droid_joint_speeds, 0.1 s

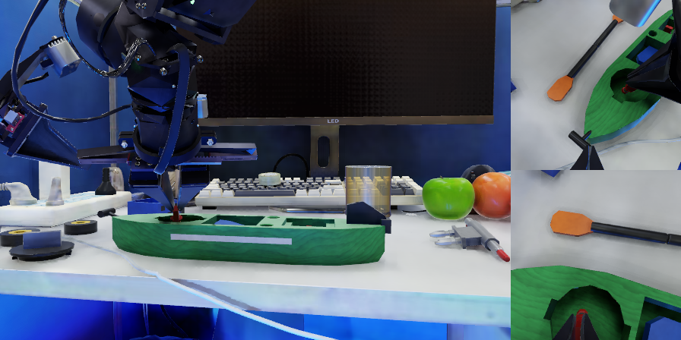R joints 53 126 95 -24 31 34, 400 73 56, 68 8 -73, 13 -99 2, 5. L joints -1 96 58 -12 47 45, 400 180 104, 41 -74 -53, -87 -49 0, 0. Camera -33 -16 111, 100 0 -4, 0 -100 0

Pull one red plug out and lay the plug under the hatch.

[-0.03, 0.06, 0.00, 0.06, -0.01, -0.02, 1.00, 0.00, -0.01, 0.00, -0.01, 0.00, 0.00, 1.00]
